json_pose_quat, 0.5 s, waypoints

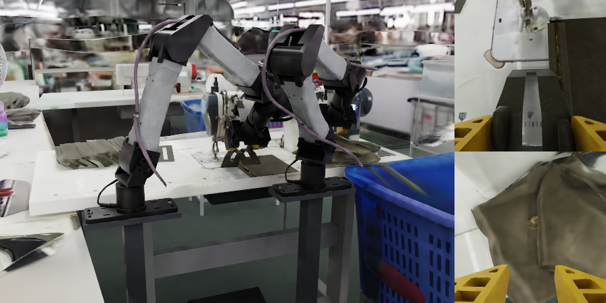R 193 -403 117, 66 -24 -72, -35 -94 -1, 33. L 198 -113 89, 72 4 -69, -1 -100 -6, 54. Camera -964 352 418, 91 -33 -27, -34 -94 0
{"right": {"position": [0.193, -0.403, 0.117], "rotation": [0.064, 0.912, -0.164, 0.371], "gripper": 0.033}, "left": {"position": [0.198, -0.113, 0.089], "rotation": [0.027, -0.920, 0.017, -0.392], "gripper": 0.054}}

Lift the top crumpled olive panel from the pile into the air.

{"right": {"rotation": [0.063, 0.912, -0.164, 0.371], "gripper": 0.032}, "left": {"position": [0.198, -0.134, 0.100], "rotation": [0.003, -0.916, 0.004, -0.400], "gripper": 0.053}}
